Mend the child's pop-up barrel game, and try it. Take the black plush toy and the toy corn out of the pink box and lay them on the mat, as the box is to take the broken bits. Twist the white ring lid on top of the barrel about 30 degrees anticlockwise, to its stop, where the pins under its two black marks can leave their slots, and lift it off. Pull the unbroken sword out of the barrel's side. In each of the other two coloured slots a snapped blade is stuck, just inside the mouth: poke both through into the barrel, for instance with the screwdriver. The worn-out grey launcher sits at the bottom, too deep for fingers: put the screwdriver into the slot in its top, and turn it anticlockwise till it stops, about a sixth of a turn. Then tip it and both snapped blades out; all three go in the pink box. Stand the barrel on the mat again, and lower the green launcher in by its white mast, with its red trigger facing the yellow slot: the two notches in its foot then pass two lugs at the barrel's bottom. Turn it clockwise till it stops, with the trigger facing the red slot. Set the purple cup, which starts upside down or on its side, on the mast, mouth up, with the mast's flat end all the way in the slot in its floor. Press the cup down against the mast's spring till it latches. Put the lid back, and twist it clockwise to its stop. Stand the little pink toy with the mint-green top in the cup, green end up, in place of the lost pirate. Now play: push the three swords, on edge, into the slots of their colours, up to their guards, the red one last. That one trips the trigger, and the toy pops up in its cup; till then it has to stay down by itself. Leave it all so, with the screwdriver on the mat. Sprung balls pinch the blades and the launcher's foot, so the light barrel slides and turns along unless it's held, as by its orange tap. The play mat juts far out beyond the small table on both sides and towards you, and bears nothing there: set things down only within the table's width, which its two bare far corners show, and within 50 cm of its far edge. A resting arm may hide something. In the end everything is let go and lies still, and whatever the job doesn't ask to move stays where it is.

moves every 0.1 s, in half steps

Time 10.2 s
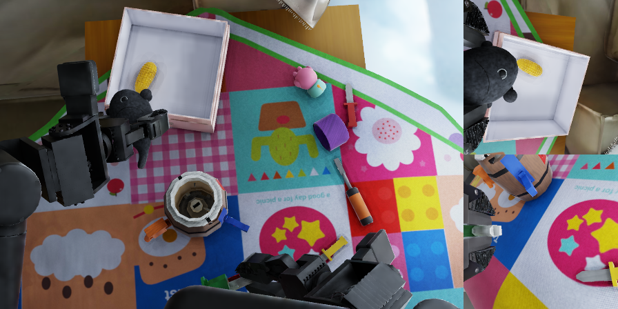C577 R501762261440579513539543418014e612693212 L454757329520582554597478498067e417709223

R528490505515488491490 L473524450502480502490
R534492508517486489490 L471534436500476502490
R533492512519482485490 L478550459500470502490
R537492516523480483490 L485564483500466500490
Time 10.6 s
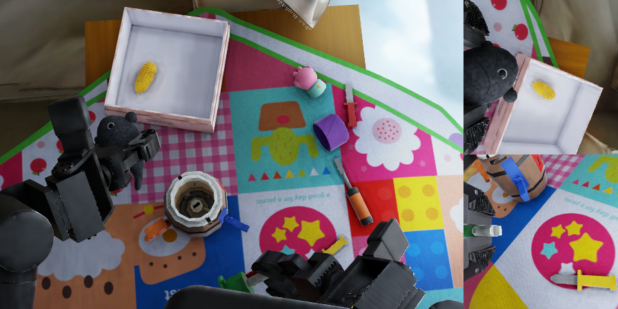C577 R507761263445582516550547427014e616689215 L449764321509582557597480514067e419711210

R523492513515488489490 L496546492500478500490
R523494513515488489490 L502540498500490500490
R531492524523482483490 L500542508500492500490
R534494534525482477490 L500544504e494498504
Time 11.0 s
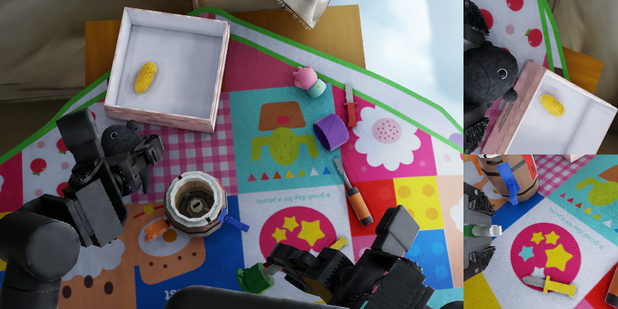C577 R515760268454586524565551443014e620684218 L449775320503582557595480525067e424713206

R530492536525482479490e504496508 L502532502e486496503
R524492541525482479490 L496516504502500500517
R528496548525484477490 L496504504502500500517
R521496555525486477490 L494498504502500500515
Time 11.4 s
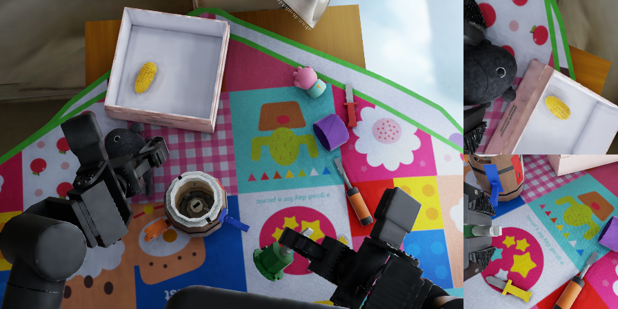C577 R520759277465587535579548461014e620685221 L450778320503582557595479525078e423712207

R519498555525486475490 L496498502500500500508
R513496561525486475490 L494498502
R511498565525488475490 L496498502
R506496572527488475490 L496498502
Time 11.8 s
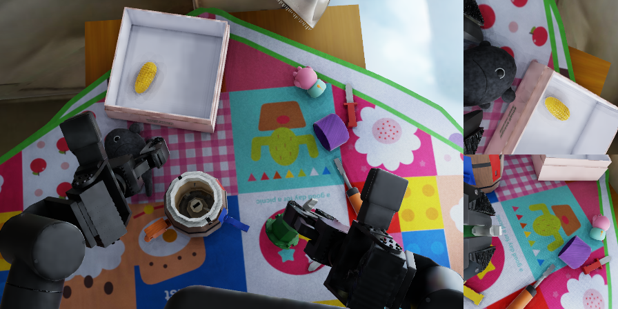C577 R524759290477584549590538478014e616689225 L449778320503582557595479525083e422712207

R502498572525488475490
R500498544515494487490 Le488496503
R498498544515496487490 Le486496503
R497498560519492481490
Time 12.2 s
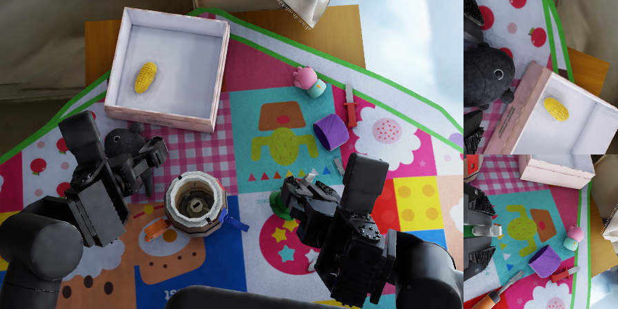C577 R524758301484579559595528488014e612693229 L449778320503582557595479525083e421712207

R495496554515494485490
R497496556517496485490e469526512
R491498564521494481490e461530516
R495498560517498485490
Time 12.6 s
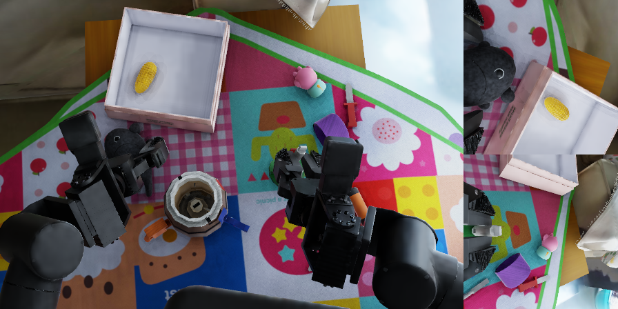C577 R522758313491573568598518495014e605698234 L449778320503582557595479525083e421712207

R493496560515498485490
R487498565517496483490
R485496565519496483490
R492498538511498491490
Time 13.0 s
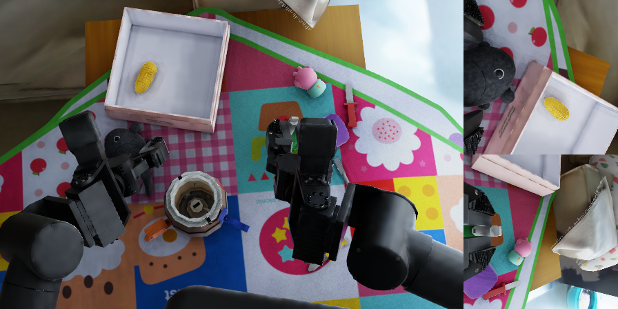C577 R520757325496565576600507498014e598701239 L449778320503582557595479525083e421712207

R493508526506498492490
R494514530508498492490
R492516530508498492490e474514503
R497514524506500494490e478514499
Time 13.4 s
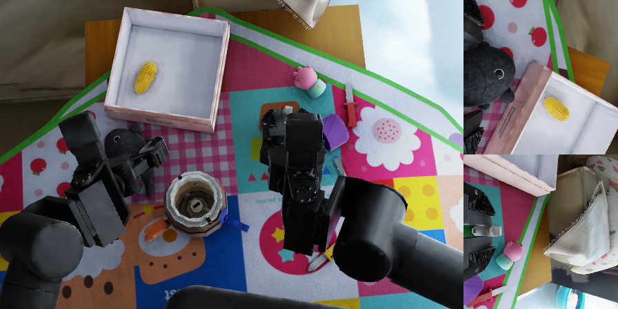C577 R518759331498561580600502501014e595703241 L449778320503582557595479525083e421712207

R497510518504500496490
R501512510
R500514504
R500514502
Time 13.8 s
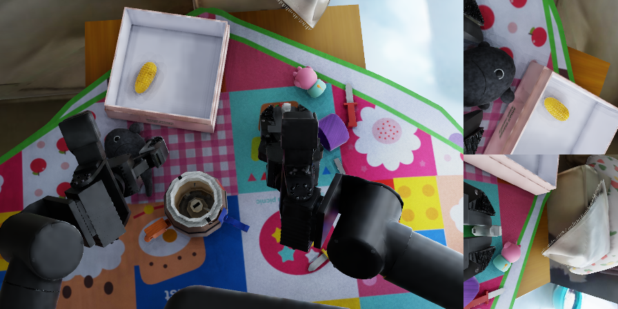C577 R518762332499559580600501501014e593704241 L449778320503582557595479525083e421712207

R500514502
R500514502
R498510500500500500515
R498506498500500500515
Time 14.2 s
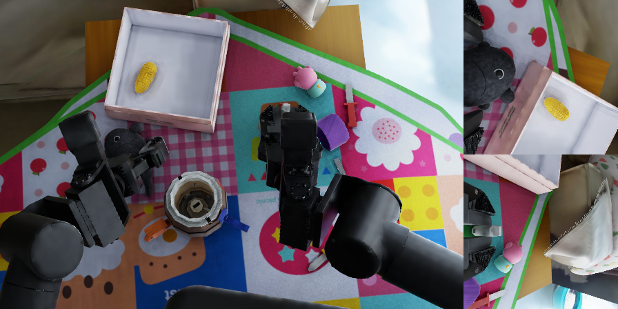C577 R518764333499559581600501501018e592705241 L449778320503582557595479525083e420712207

R500502498500500500513 Le490496501
R500502496500500500506 Le490496501
hold
hold
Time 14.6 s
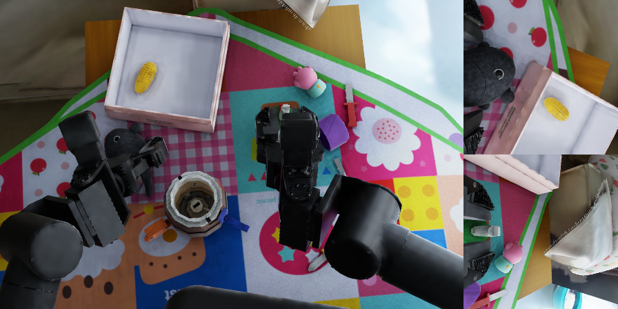C577 R518764333499559581600501501027e592705241 L449778320503582557595479525083e419711207

hold
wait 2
R499482478 L501476486
R500466456 L500452470
R497448452 L501432478498506506494
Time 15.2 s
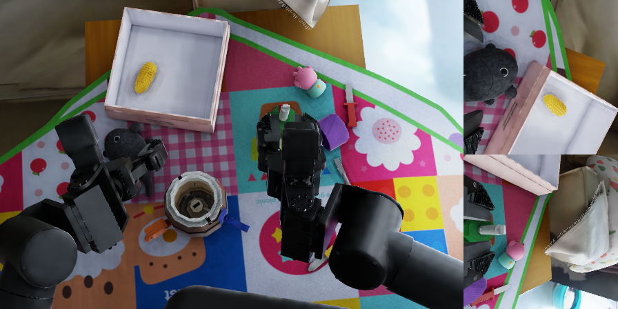C577 R519759327500559581600500500027e594704239 L449772317502583556595480525083e419711207

R496436460 L503424490493512514494
R495440482 L512432533493514516485
R498454498e500502492 L517448561493516516488
R502462504e496504492 L524460569491518516491
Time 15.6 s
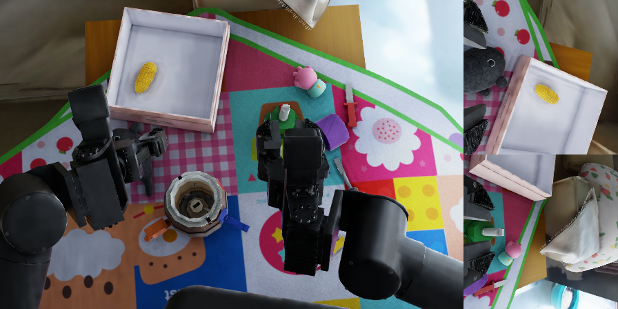C577 R518750323499560580600500501027e597703238 L450762320498586551598492517071e419711217

R504476502 L524472571493516516487
R502490502 L528484576493516514490
L526490571491516514492
L517490551495510510500
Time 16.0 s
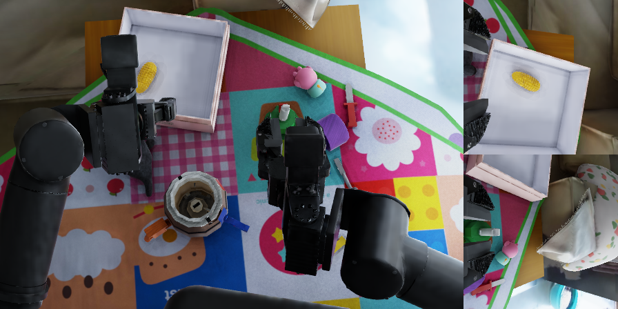C577 R518747323499559581600501501027e597703237 L455759335494589545600504506058e424706240

L516496543495510510489e499468562
Re493508490 L514508539493510512490e495462564
Re491508487 L510504541493510512492
L506504532495508510500
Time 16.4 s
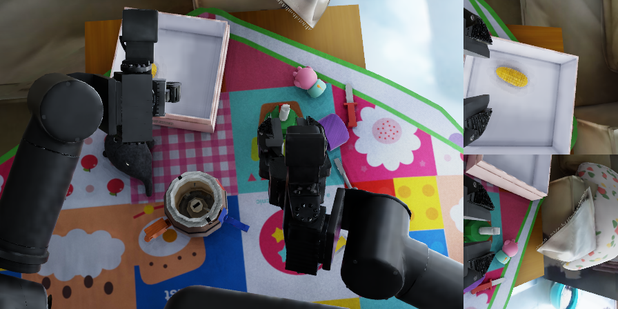C577 R518748323499559580600501501027e596704236 L457760342490590541599511499049e425700251

L509502524498508506500
L509502519498506506500
L505502512498504504500e493476526
L509504511496506504494e491474526
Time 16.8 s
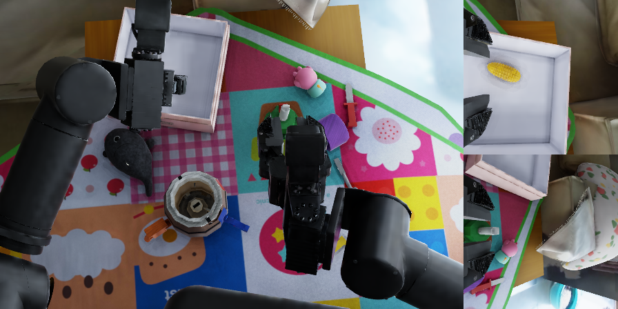C577 R518747324499559581600501501027e596704236 L459761345489591540599514496049e426697256

Re491508487 L499506512496506508494
Re491510487 L501506512496506508495
L507508510496508508500
L506504506498504504500
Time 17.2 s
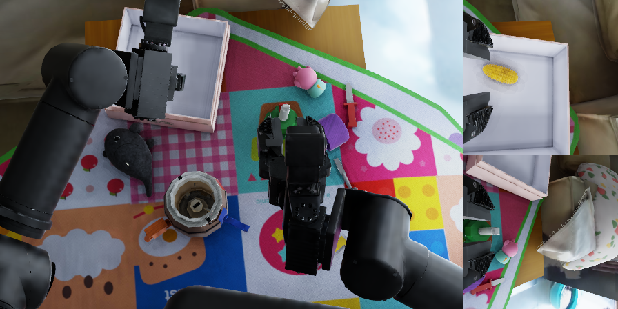C577 R518747323499559580600501501027e595705234 L458763348486592538598519491043e427693261

L504500502e494490508
Le490492503
L496500502
hold
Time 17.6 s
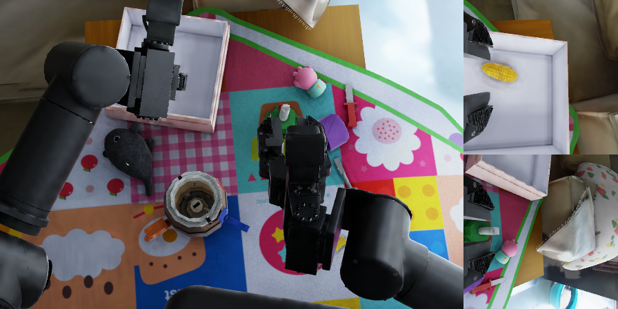C577 R518747324499559581600501501027e595705234 L459763348486592538598519490043e426691262

hold
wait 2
L496518508496500500500
L491536518494498500500
L491542522496496502500
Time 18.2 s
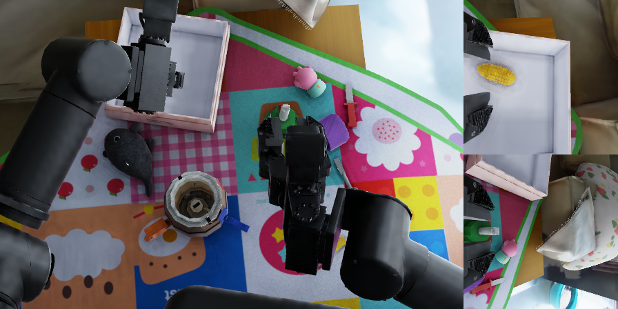C577 R518747324499559581600501501027e595705234 L458767349486593535598518491043e427690264

L497538518496498500500
L497524510
L495516510
L499520510
